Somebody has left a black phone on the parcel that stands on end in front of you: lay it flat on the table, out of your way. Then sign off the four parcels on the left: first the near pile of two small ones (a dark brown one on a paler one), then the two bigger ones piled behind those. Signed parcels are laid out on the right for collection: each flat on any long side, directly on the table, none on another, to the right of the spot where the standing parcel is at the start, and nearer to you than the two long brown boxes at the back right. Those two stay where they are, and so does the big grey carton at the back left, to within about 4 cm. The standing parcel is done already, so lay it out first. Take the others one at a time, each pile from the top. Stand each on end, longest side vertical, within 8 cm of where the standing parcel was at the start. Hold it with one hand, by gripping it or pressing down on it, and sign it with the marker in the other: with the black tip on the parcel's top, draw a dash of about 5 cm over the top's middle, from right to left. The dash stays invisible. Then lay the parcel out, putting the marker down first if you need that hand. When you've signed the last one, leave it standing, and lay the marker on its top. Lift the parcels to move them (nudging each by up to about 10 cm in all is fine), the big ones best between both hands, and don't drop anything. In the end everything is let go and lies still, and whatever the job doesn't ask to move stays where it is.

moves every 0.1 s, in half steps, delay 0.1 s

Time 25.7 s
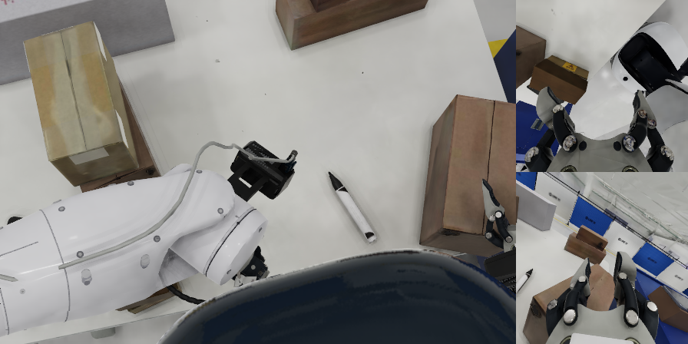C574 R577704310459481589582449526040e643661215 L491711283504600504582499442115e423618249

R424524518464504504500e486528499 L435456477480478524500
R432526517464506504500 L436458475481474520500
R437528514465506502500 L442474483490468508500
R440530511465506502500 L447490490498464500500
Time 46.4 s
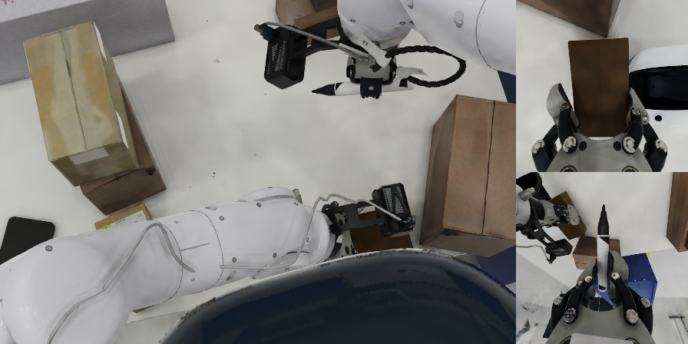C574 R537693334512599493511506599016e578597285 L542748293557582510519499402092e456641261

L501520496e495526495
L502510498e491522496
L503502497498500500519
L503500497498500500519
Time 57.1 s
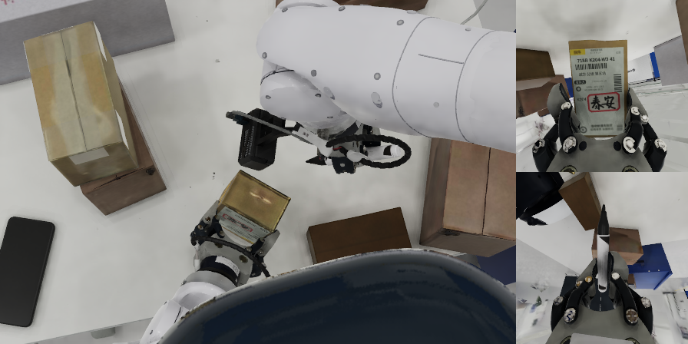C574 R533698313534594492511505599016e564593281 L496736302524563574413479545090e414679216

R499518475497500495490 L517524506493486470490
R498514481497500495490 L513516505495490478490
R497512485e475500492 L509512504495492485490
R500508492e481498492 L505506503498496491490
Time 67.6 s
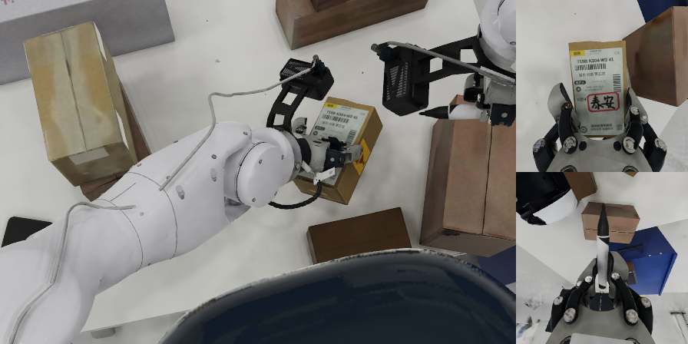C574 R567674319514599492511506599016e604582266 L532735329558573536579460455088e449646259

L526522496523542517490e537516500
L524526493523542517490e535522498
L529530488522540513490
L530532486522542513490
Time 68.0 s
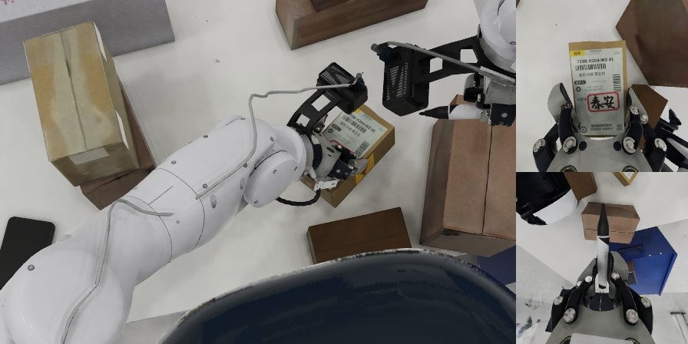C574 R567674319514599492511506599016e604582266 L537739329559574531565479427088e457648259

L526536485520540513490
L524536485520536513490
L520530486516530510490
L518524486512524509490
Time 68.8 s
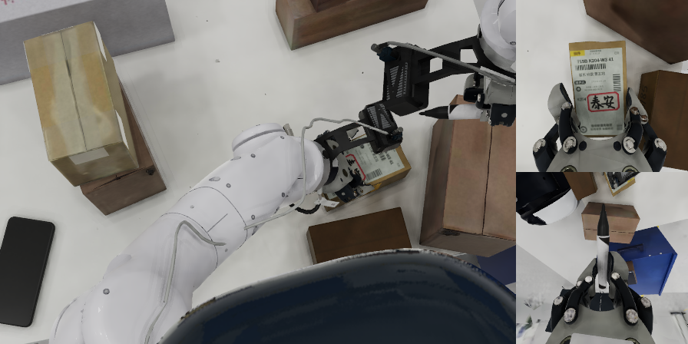C574 R567674319514599492511506599016e604582266 L543750325561576525536502407088e469658256

L501510494500502502515
L500510492498502502515
L498510491498502502511
L497506493
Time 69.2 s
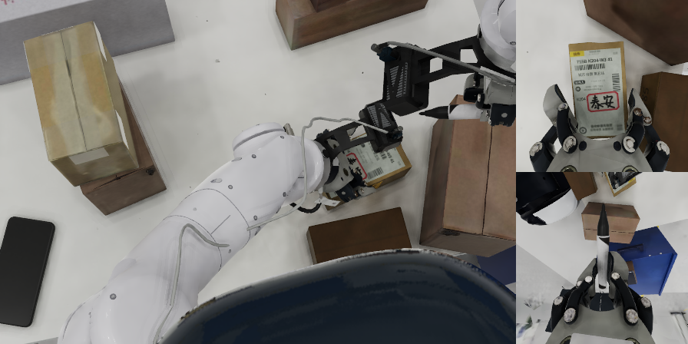C574 R567674319514599492511506599016e604582266 L543751326561575525536502407100e470659255

L501504494
L501502494
L501502496
hold
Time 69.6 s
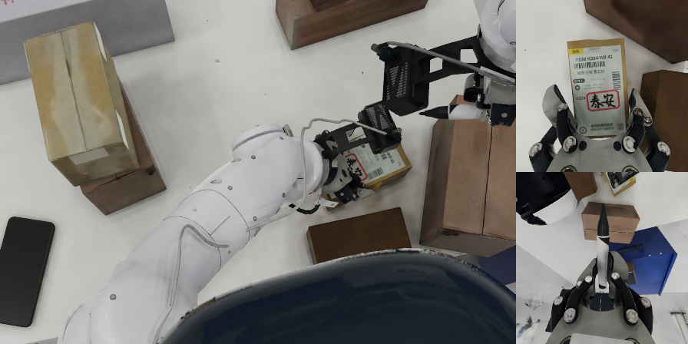C574 R567674319514599492511506599016e604582266 L543752325561576524535501407101e470659255

hold
hold
hold
L487484495
L474466490
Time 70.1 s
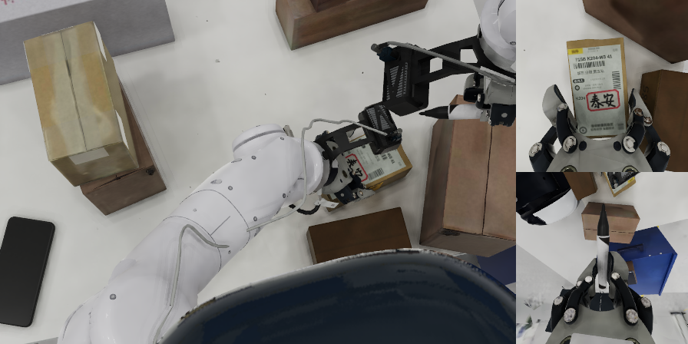C574 R567674319514599492511506599016e603582266 L543751325561576524535501406101e468658256

R483504502501504506490 L457442482506500501500
R468508505500508510490 L449428474512500501500
R453514508501512515490 L441420460516502502500e383422502
R442518511500516518490 L437418453520504503500e384426488
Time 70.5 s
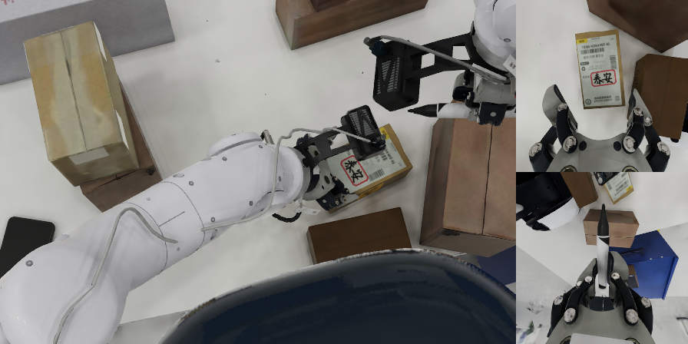C574 R562675320508599492515507599016e603582267 L533741320559575529536507407101e452645259

R434520510499518520490 L433418452520504501460
R429520513501520521490 L429422453522504503460
R426520512501520523490 L420430457522502503467
R424522511499520522490 L417434459522504503486
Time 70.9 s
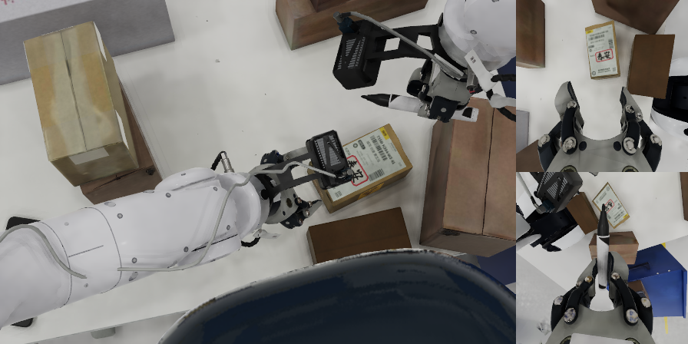C574 R548679322492599493528509596016e601585271 L519726312558571539533523409065e430631254

R424522511499520522490e498530528 L410438461521502505495e409456438
R422522511499520522490e500532529 L410440465522502503500e410464428
R420522510498520526490 L407444468522500501500
R422522511501520525490 L404446472522500503500
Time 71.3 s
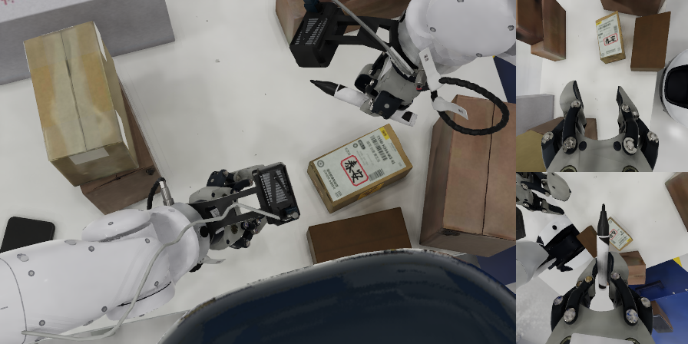C574 R532683325474596496540515590016e599590276 L501714304558565549530539413056e413622242

R424522511499522522490 L399452477522502503500
R422524509499520522490 L395454482524502503500e431488396
R424524511499520524490e494538527 L390462487522500503500e437502391
R424524509499520524490e496542528 L393464492522498501500
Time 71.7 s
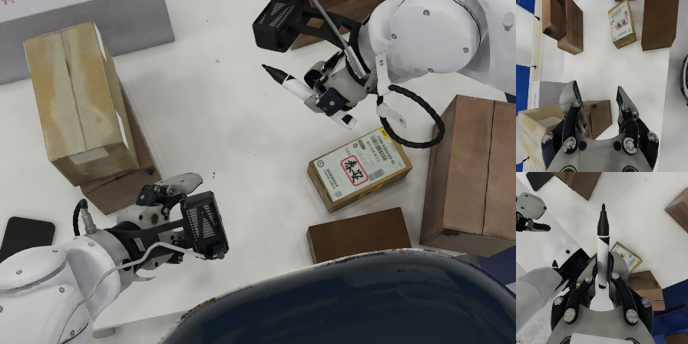C574 R516687328457590502551522583016e597595280 L480704300557558558527554420056e400617224

R422524509499522524490 L388470503524498503500
R422524509499520522490 L388476507526500504500
R423524507499520522490 L382486522526498502500e478530427
R422524509499520524490 L383494529524498501500e485534449
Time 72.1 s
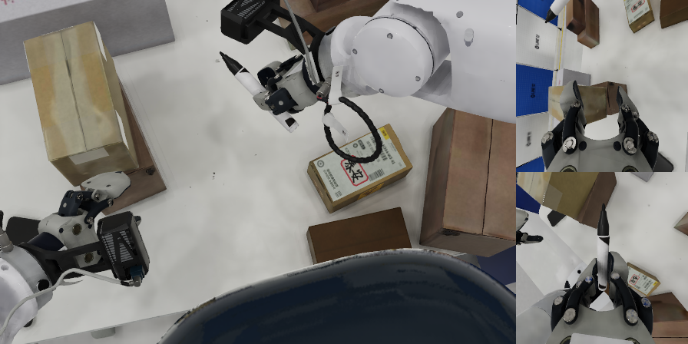C574 R500691331443581510558532575016e594602285 L459699300558547567524568431056e392619206

R422526509499520524490e482558527 L386504540524498503500
R422528509499520522490e480564526 L390512551526498504500
R423528507499520524490 L402524560524498503500
R423528507499520524490 L411534566522498503500
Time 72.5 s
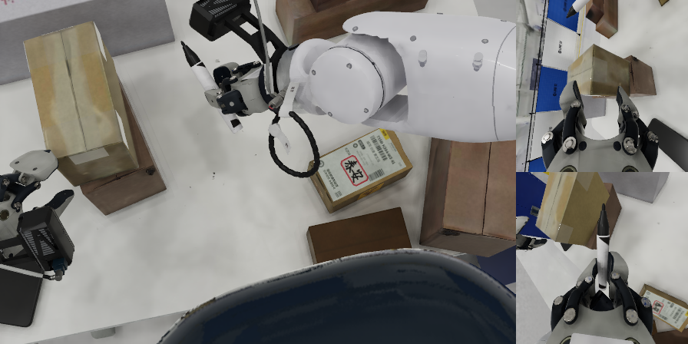C574 R484695334432570520563542565016e589612290 L438699309557535574523580445056e391624204

R429528506497520522490 L430534564520498503500
R431526507497518520490 L444536557516498504500e517552553
R441524507498514518490 L464528543510500502500e514544536
R450522505498512516490e474556506 L472518531508498502500
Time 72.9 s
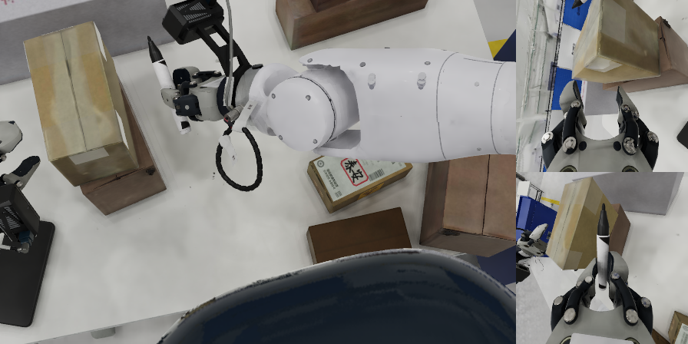C574 R470700336425559530564553556016e581623293 L425705320556526578522587456056e394632215

R462518504499510512490e481548504 L486508517
R471514502498508508490 L497504505
R485508501
R496502501
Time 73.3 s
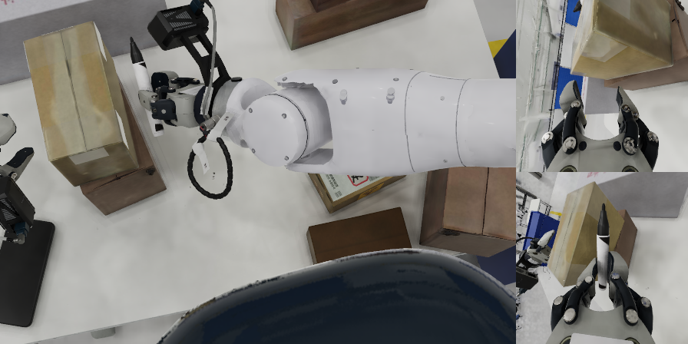C574 R463703337423553534563558552016e577630294 L423707323556524579522588458056e395635218

hold
hold
R486508507 L511502515
R475514511 L519506525
R472516506 L520506527
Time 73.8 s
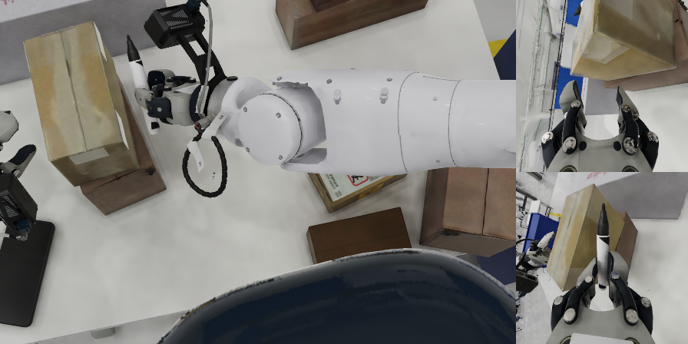C574 R461703338423553535563558552016e575631294 L424707325556524580522588458056e396636219

R481512504 L512506519
R485508503 L509504514
R487506501 L510504510
R486506499 L510502510
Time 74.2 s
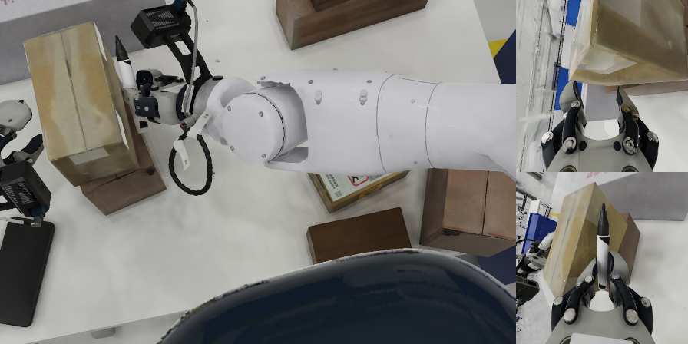C574 R457705339423553535563558552016e571634294 L427708329556524579522588458056e398637223

R488506499 L508502510
R488504497 L510502509
R487502495 L513502505
R489500495 L512500503
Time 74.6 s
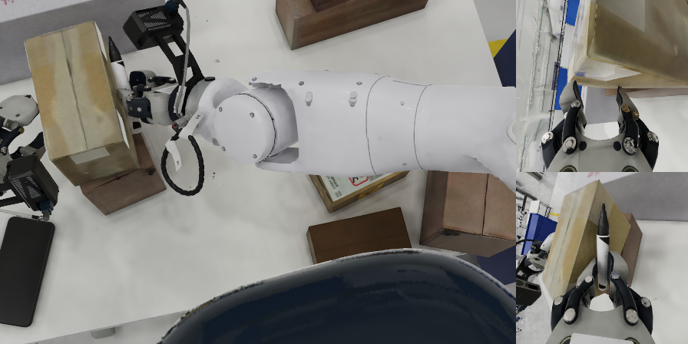C574 R455706339423553535563558552016e569635294 L429709331555524580522588458056e398637224

R493500496 L508500500
R497500495 L508498500
R497500495 L508498500
R497500495 L506498499
R497500495 L506498499
R497500495 L506498499
R497500495 L506498499
R497500495 L504500499
R497498497 L504500499
R497498497 L504500499
R497498495
R497498495 L504500499
R497500497
R497498497
R497498497
R497498497
R497498497
R495498495 L504500501
R495498495 L506500501
R507482485498498500490 L519484490493502496500
R518466475496498499490 L532468478485502493500
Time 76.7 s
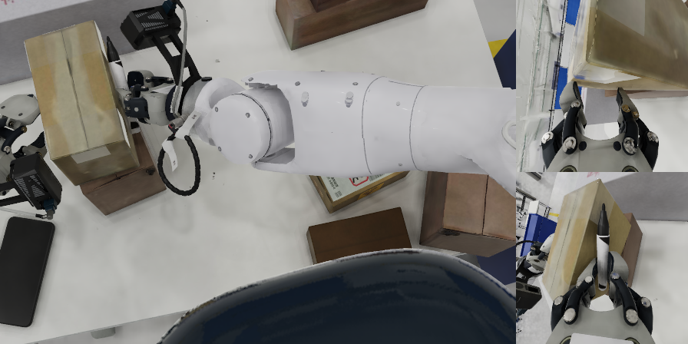C574 R455706339423554535564557551016e569634294 L430709331555525580523588457056e398636224

R533448464492496498490 L547450466478504487500
R542438458490494498490 L559442458473504484500
R551438458490492498490 L568440456471504481500
R555442457488492497490 L572444455470504481500
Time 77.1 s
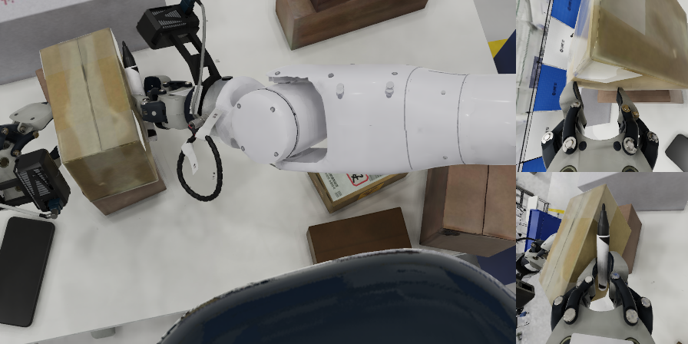C574 R463698333424558530564559549016e579627294 L439701323559534574529576442056e395628217

R557454458489494495490e574476490 L574454455468504480500
R556462460490494498490e571486487 L573460459470504481500e492488472
R554474461488492499490 L571474461470502481500e494498480
R553484465488492497490 L570480463470502479500
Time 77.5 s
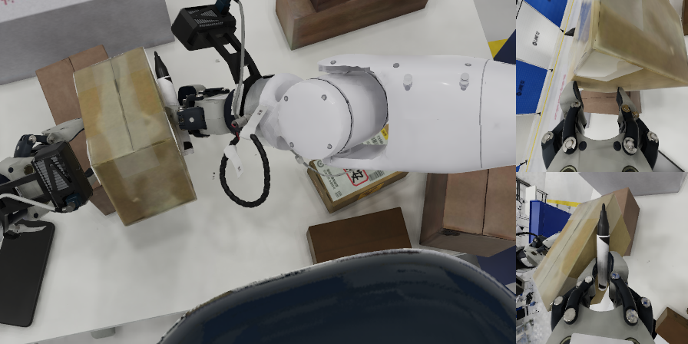C574 R475690325425563522565561546016e593622292 L452694314564543563537555425056e393623212

R553498467488492497490 L570492465468502478500
R552506469488492499490 L567500468468502478500
R552518471486494497490 L566512470468502478500
R550526470486494497490 L564520472468500478500
